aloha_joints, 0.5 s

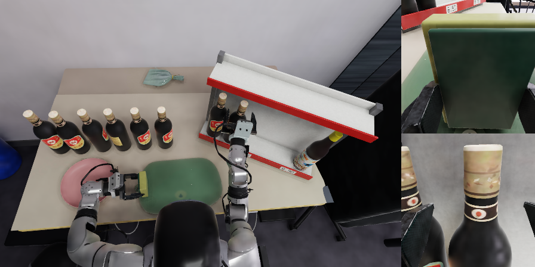R joints -47 -12 -10 -6 10 35 -15, 448 -201 226, 97 -19 13, -19 -98 0, 81. L joints -25 54 -25 34 -53 -26 -88, 246 147 60, 12 -98 -13, -99 -12 2, 56. Camera 12 15 855, 49 -10 -87, -5 -100 8
[-0.435, 0.942, -0.442, 0.601, -0.931, -0.453, -1.529, 0.69, -0.817, -0.214, -0.176, -0.108, 0.181, 0.614, -0.264, 0.99]

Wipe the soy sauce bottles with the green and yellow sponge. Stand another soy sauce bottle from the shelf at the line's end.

[-0.435, 0.942, -0.442, 0.601, -0.931, -0.453, -1.529, 0.19, -0.878, -0.233, -0.189, 0.005, 0.174, 0.514, -0.234, 1.00]
